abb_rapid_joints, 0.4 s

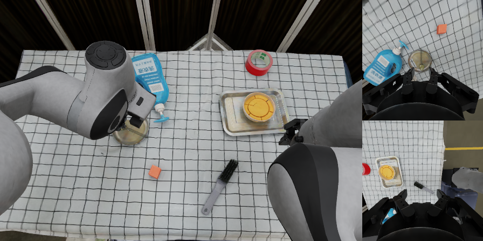R joints -1 -40 0 -153 -1 112 45, 331 -256 308, -2 -2 -100, -100 0 2, 85. L joints -8 3 -6 -138 10 141 47, 485 150 158, 4 10 -99, -92 40 1, 43. Camera 220 -20 827, 37 0 -93, 3 -100 1
T_ROB_R: MoveAbsJ [-0.8,-39.8,0.3,-153.0,-1.0,112.4,45.0], vmax, fine, tool0;
T_ROB_R: g_MoveTo 84.9;
T_ROB_L: MoveAbsJ [-7.5,2.7,-6.0,-137.8,10.0,140.9,47.3], vmax, fine, tool0;
T_ROB_L: g_MoveTo 42.6;

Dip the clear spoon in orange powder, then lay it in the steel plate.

T_ROB_L: MoveAbsJ [-7.5,3.7,-6.1,-137.1,9.5,141.4,47.6], vmax, fine, tool0;
T_ROB_L: g_MoveTo 42.9;
